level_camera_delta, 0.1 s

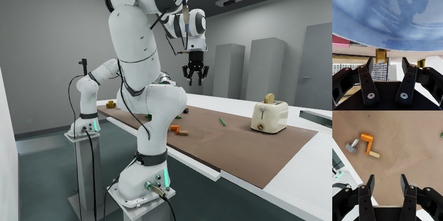R 152 56 900, 0 100 -1, 97 0 24, 51. L -184 288 1713, -83 51 21, -27 -3 -96, 59. Camera 327, 0 22 98, 100 0 0

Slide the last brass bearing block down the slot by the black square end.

R500500500 L505493510504506501501
